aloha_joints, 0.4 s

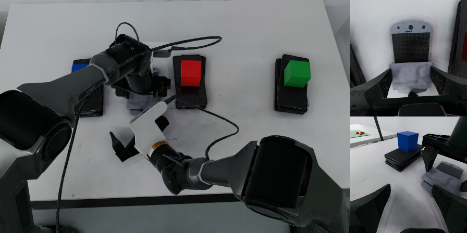R joints 67 123 -53 40 -42 -20, 271 116 22, 69 58 -44, 65 -76 1, 93. L joints -33 117 -83 1 52 -30, 359 81 19, 9 0 -100, -4 -100 0, 82. Camera -13 11 728, 40 -2 -92, -2 -100 1
[-0.571, 2.044, -1.441, 0.009, 0.909, -0.520, 0.87, 1.176, 2.142, -0.926, 0.697, -0.731, -0.348, 0.99]

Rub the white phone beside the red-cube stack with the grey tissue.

[-0.585, 2.015, -1.386, 0.018, 0.881, -0.529, 0.82, 1.172, 2.165, -0.913, 0.695, -0.689, -0.325, 1.00]
